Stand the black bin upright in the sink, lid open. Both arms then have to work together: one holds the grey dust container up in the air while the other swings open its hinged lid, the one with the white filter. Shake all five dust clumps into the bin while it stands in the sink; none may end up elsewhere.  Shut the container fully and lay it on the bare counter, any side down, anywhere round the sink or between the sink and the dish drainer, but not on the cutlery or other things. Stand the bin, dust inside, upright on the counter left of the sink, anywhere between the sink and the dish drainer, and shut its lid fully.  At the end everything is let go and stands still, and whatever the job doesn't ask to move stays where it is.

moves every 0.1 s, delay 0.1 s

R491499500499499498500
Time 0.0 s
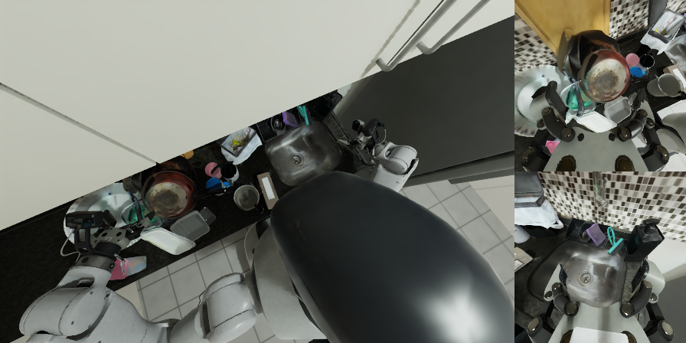C575 R600666348431523569570497571121e625692242 L400633255497557582600501503121e431650151

R481499500497498496500
R461496499494495492489e526486505
R446495499492493489489e537478514
R436496496492490486484
R434495496491489485490
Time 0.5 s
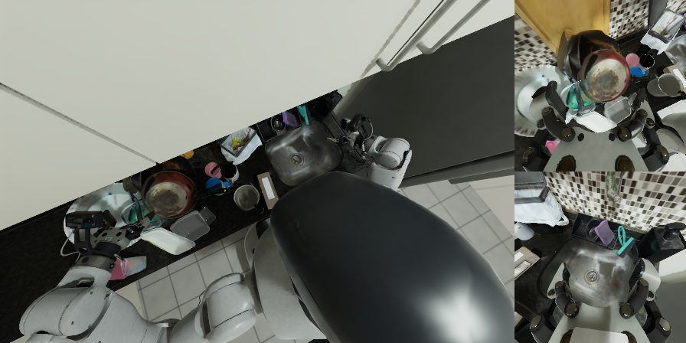C575 R583666348431538562566498575110e633686248 L400633255497557582600501503121e431650151

R433493497492489485485e538454559
R434492498492490485490e537436567
R435495498492490484485
R438494501493491484490
R438493505493495486486e458468575
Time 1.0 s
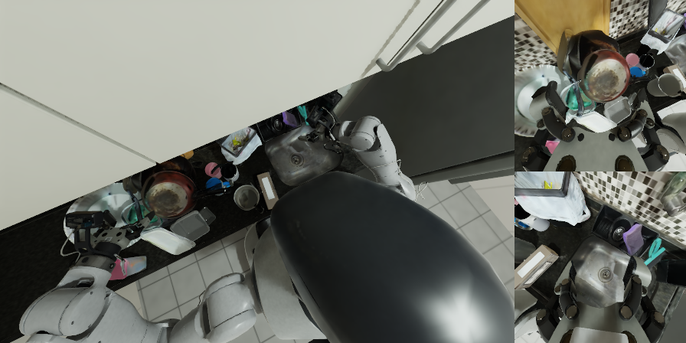C575 R549665345434563541552499585088e643664278 L400633255497557582600501503121e431650151

R431490507493497487491e433483572
R422489508494500489487e418486566
R418488507496501491491e420475555
R423491506496502492487
R431494509496504492491
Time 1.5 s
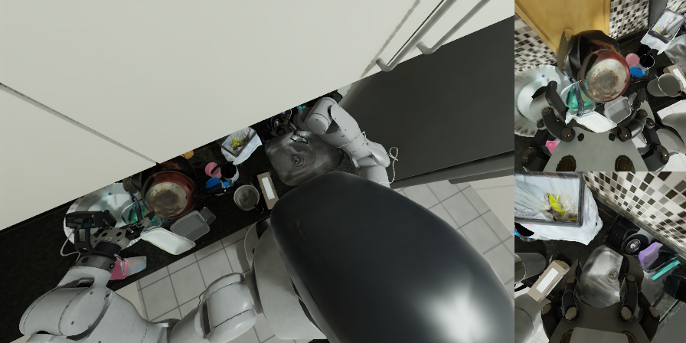C575 R517664349449580532553500585068e614653307 L400633255497557582600501503121e431650151

R435495508496504492488
R438496507496503492492e433460511
R454497505497502494493
R468497504499502496500
R485499502
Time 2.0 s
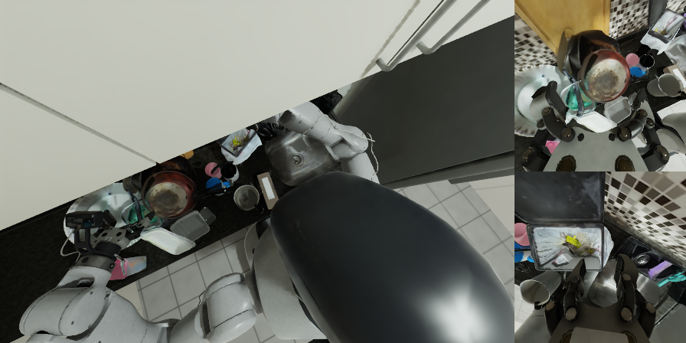C575 R489663353462588529558498581054e585637314 L400633255497557582600501503121e431650151

R494499499e496491500
Re502493501
R502499503
R502500502
R501501502
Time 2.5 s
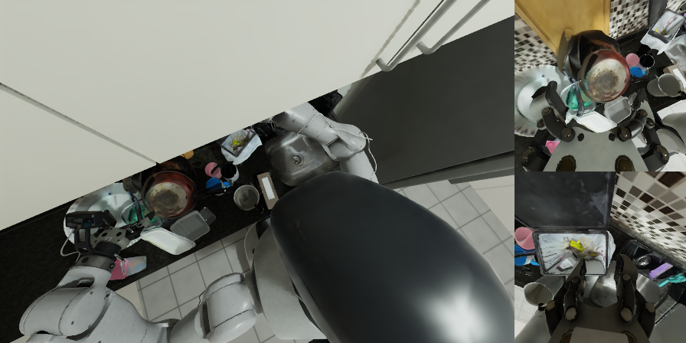C575 R486663352463588529559498581053e581634314 L400633255497557582600501503121e431650151

R501501501
hold
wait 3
R501505501
R502511503
R502522505499501500500
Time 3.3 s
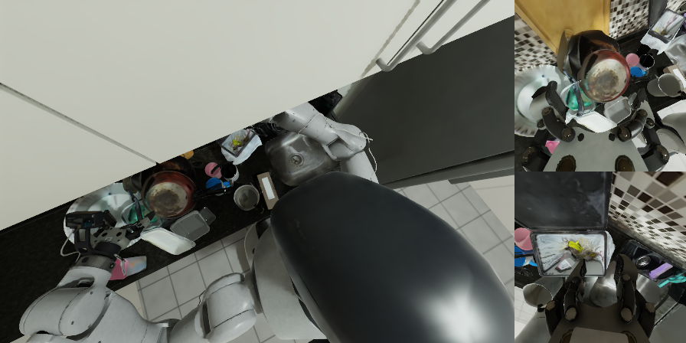C575 R486664353463588529559498581053e581634314 L400633255497557582600501503121e431650151

R502529506e507502501
R501530507e506499501
R503526510
R500517506
R500512502
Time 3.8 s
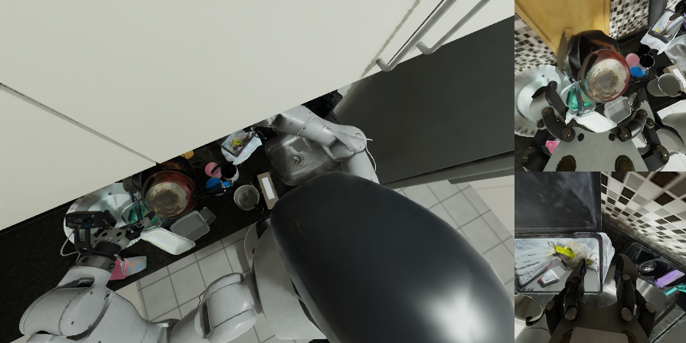C575 R486677356463588529560499580053e583636314 L400633255497557582600501503121e431650151

R499504501500500500460
R499501500500500500460e500494501
R499500500501500500460e500493501
R501499502501500499479
R501499501500500499493
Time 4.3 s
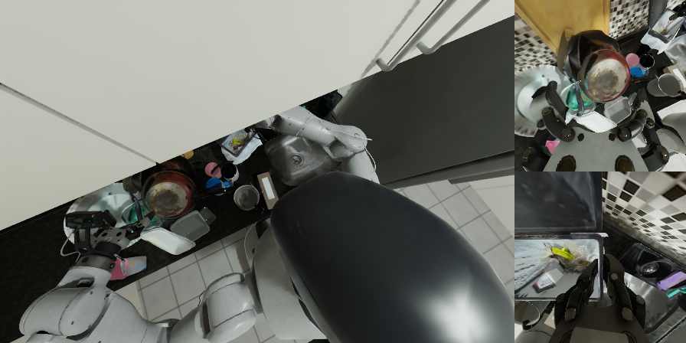C575 R486679356463588529560498580008e584636314 L400633255497557582600501503121e431650151

R500499501500500500493
R499499500500500500493
hold
hold
hold
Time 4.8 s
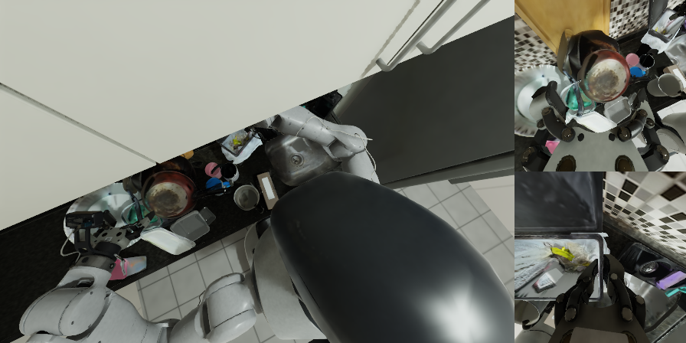C575 R486679357464588529560498580008e584636314 L400633255497557582600501503121e431650151

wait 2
R501492499
R501485497499500501493
R502468495498500503493
R504456494497500503494
R512452492498502504494e517472502
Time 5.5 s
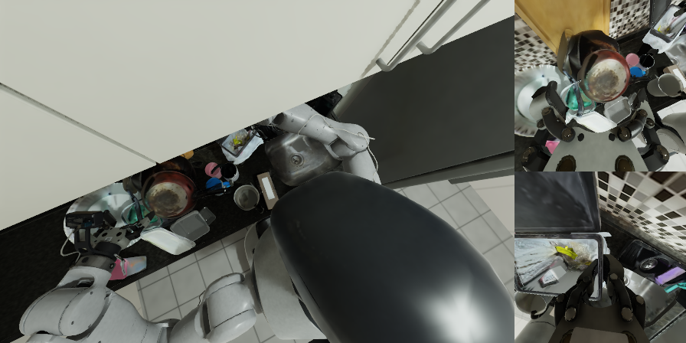C575 R488669354463589526560502580007e587632314 L400633255497557582600501503121e431650151

R521457489499505503494e527472502
R543471489501508501494
R555481485501510501494
R563489482500512501494
R564490482501513501494e562490486
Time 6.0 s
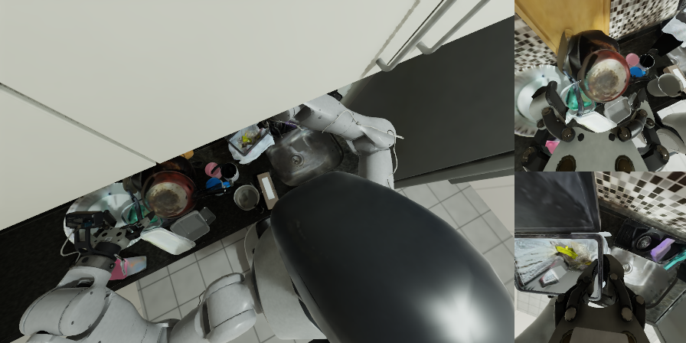C575 R505657347464589529570505572007e602624314 L400633255497557582600501503121e431650151

R565494480501512500494e562489481
R566496480502512500494
R565501476501512500494
R563503474501512500494
R561509478501511501494
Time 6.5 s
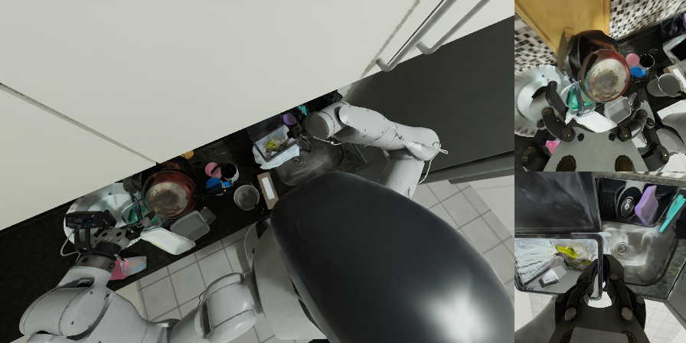C575 R540656334472589536585505553007e633623301 L400633255497557582600501503121e431650151

R560514483501511501494e552507454
R556528494500510500494e546511452
R552537503501509500494
R546548508500508500494
R541555509498508500494
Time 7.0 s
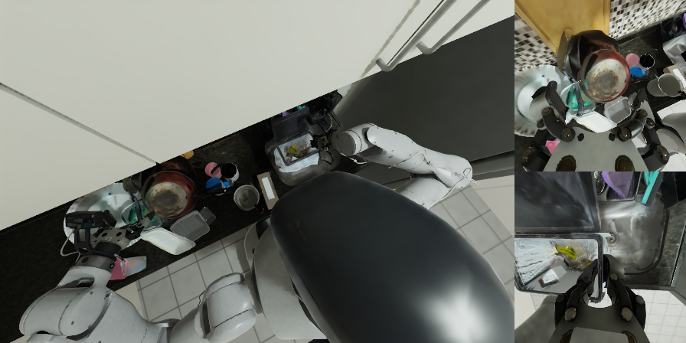C575 R564669332476587542591505541007e653628284 L400633255497557582600501503121e431650151

R531560511498507500494
R524564511498507499494
R517565509498506499494
R512564508498505499494
R506555504498502499494
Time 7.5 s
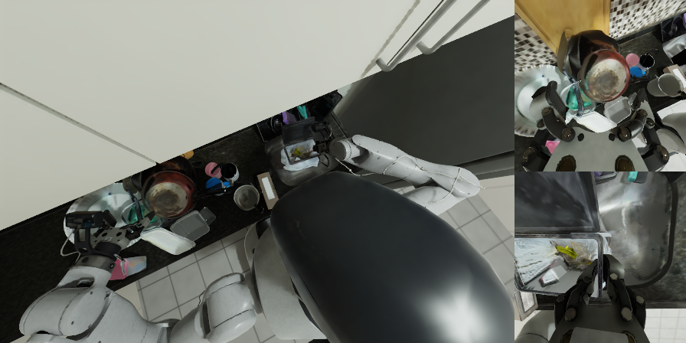C575 R576698340481587545595505530007e658631275 L400633255497557582600501503121e431650151

R503547500
R501533498
R501524498
R499513499
R499508499
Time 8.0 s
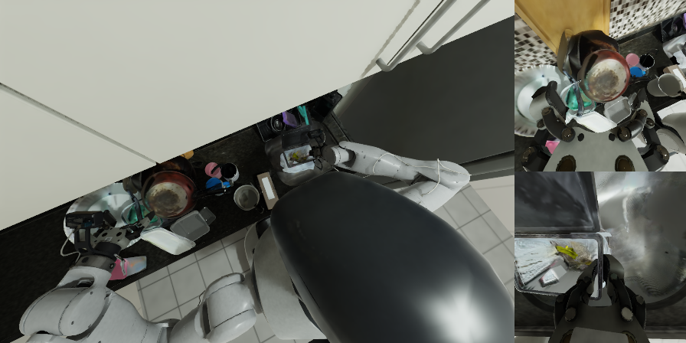C575 R577717341482588543595505529007e656633279 L400633255497557582600501503121e431650151

R499503500
R500502499
hold
hold
R500501499500501500534 L503500502499500498500
R500501499500501500534 L507501504498500497500
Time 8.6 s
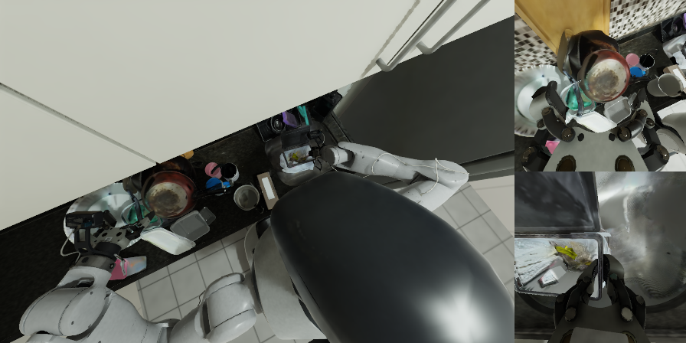C575 R577718341482588544596505529014e655633280 L400633255497557582600500503121e430649152

R499501498500500500525 L514502508497501494500
R499501498500500500507 L519503512496501491500
R499495499 L526503516494502489494e489477503
R500489500 L531503519492502487494e487472505
R500476502 L533504520491502485493
